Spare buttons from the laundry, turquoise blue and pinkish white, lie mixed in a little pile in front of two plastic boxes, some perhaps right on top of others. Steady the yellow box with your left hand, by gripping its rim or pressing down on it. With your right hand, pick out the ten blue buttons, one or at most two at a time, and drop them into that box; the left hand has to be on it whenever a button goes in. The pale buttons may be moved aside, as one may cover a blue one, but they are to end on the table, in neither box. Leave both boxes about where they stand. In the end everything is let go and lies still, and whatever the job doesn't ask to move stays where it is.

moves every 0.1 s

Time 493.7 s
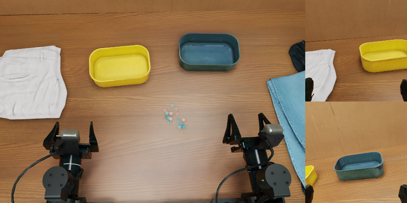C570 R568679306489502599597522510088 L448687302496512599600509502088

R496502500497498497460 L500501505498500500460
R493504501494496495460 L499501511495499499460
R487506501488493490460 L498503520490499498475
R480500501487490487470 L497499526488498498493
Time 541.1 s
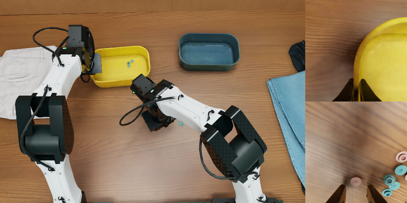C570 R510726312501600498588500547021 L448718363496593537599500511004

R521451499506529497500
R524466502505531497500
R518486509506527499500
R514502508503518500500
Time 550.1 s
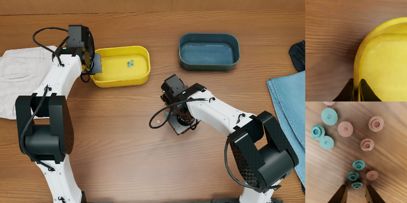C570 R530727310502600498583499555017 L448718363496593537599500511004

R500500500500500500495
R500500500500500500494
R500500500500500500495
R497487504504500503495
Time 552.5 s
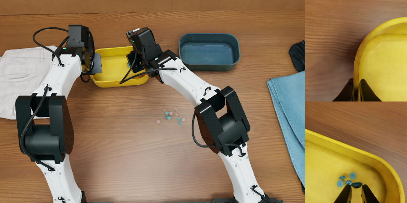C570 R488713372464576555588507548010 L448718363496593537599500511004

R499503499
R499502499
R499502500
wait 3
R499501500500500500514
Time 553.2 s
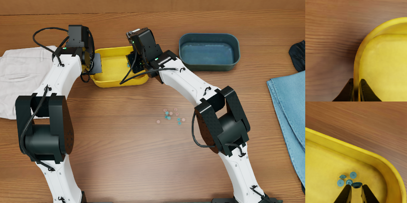C570 R488714371464576554587507548013 L448718363496593537599500511004

R499501500500500500510
R498480501503500503505
R498459503506500505500
R508451487502505503500
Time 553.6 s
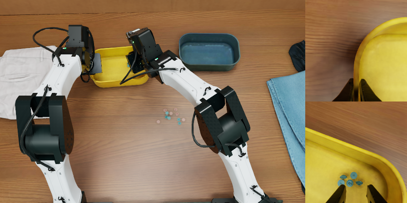C570 R488713371464576554587507548021 L448718363496593537599500511004

R518443471497510501500
R528445453492516500500
R531452446490521500500
R535470439487525498500
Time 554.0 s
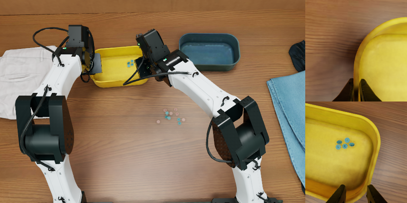C570 R497705358473584547592509537021 L448718363496593537599500511004

R534483436485526497500
R535488436485527496500
R536487437486528496500
R536486439487528496500
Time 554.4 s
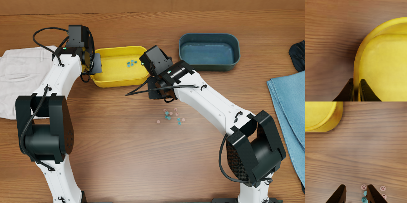C570 R512706332493596526599504509021 L448718363496593537599500511004

R535486439487528496500
R533501446487526497500
R530517452486523498500
R520528468488516500500
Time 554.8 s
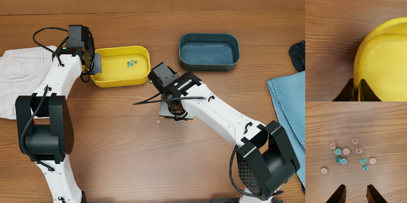C570 R523712314505600508599496486021 L448718363496593537599500511004

R511532482491510502500
R505525496495506503500
R505524498495504502500
R504518497496502501500
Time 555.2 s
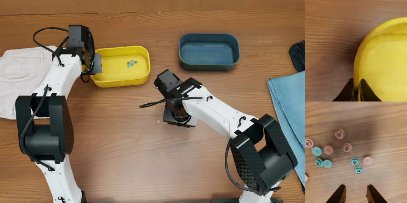C570 R526721312503600501598497480021 L448718363496593537599500511004

R502512498497501500500
R501506499
R501503500
hold
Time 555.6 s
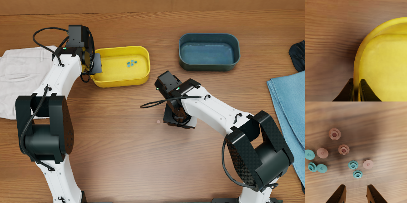C570 R526723311503600499598497480021 L448718363496593537599500511004

hold
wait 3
R502504501500500501500
R502509501499500502500
R502510500
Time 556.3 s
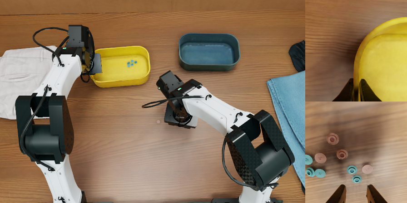C570 R526725312502600499598498479021 L448718363496593537599500511004

R501511498
R500507498
R500504498
R500501499
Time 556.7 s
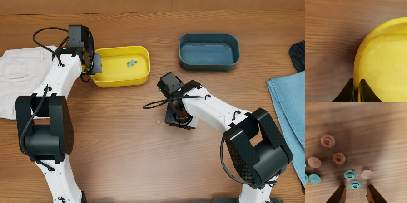C570 R527727312501600498598498479021 L448718363496593537599500511004

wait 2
R500501500500500500495
R499502500500500500495
R500502500500500500494
R500501499500500500494
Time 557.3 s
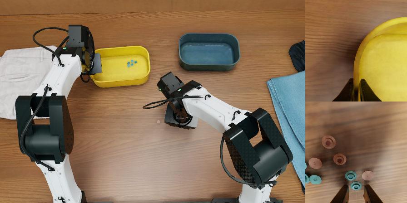C570 R527727312501600498598499479014 L448718363496593537599500511004

R497487503503500502495
R495473507508500505495
R482463522513494505495
R470454536517489505495
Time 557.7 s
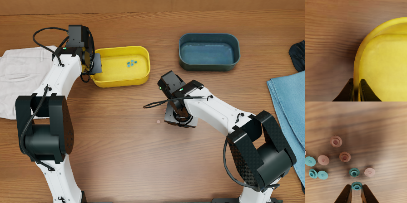C570 R526725313499600501598501480010 L448718363496593537599500511004

R457449550521483505495
R453448554523479502495
R451457553523476499507
R451465552522476497500
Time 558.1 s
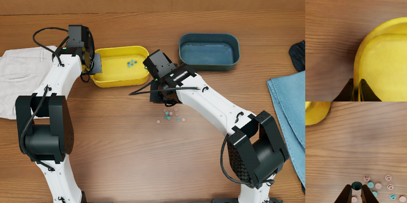C570 R510709333489596524599511502010 L448718363496593537599500511004

R448475554523475496500
R443480557525475497500
R441486556525474497500
R441489554525474497500
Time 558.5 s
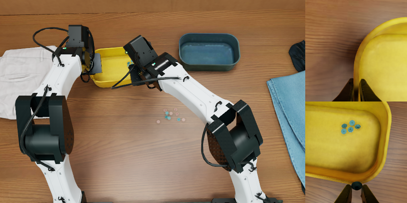C570 R492706353479587543595509528010 L448718363496593537599500511004

R454500544520477499500
R466510533516479500500
R481516517508484501500
R489517508504487502500
